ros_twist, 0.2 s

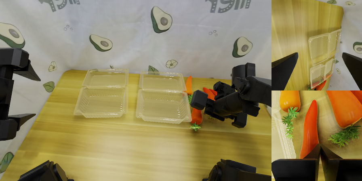R 245 -265 45, 34 13 -93, -33 -91 -25, 0. L 181 268 237, 51 -12 -85, 85 -5 52, 86. Camera -48 6 530, 64 0 -76, 0 -100 0

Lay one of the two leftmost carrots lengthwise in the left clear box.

right_twist: {linear: {x: -0.004, y: -0.015, z: 0.054}, angular: {x: 0.00, y: 0.01, z: -0.02}}
right_gripper: {position: 0.014}
left_twist: {linear: {x: 0.000, y: 0.000, z: 0.000}, angular: {x: 0.00, y: 0.00, z: 0.00}}
left_gripper: {position: 0.086}
